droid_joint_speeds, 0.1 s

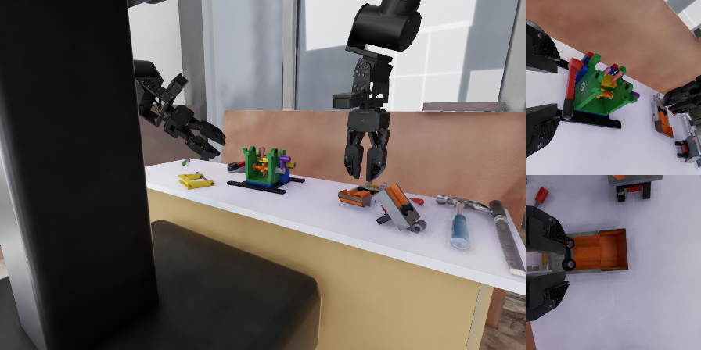R joints -93 -32 160 -94 18 -1 19, 327 -288 62, 0 0 -100, 23 97 0, 23. L joints -32 62 -109 -111 8 5 33, 220 104 111, 57 -59 -58, -82 -33 -47, 40. Camera -368 -459 231, 80 55 -25, 57 -82 0

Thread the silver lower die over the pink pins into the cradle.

[0.00, -0.01, 0.05, 0.03, 0.16, -0.02, -0.07, 0.71, 0.00, 0.00, 0.00, 0.00, 0.00, 0.00, 0.00, 0.50]
